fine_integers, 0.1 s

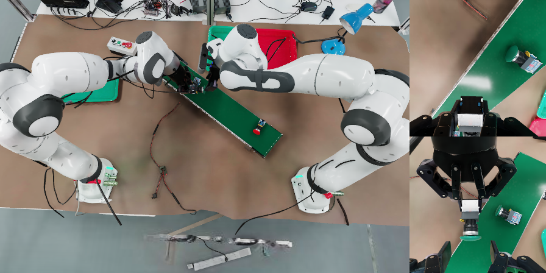R 373 -6 272, 2 36 -93, 100 -8 -1, 56. L 375 74 218, -3 -42 -91, 100 -8 0, 32. Camera -217 -25 1213, 34 2 -94, 4 -100 -1
37253,-556,27188,-21012,-19426,-3821,5623,37521,7363,21817,20702,19006,-4550,3194

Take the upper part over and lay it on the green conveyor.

37045,222,26901,-21016,-19447,-3843,5607,37397,6600,21884,20624,19084,-4535,40
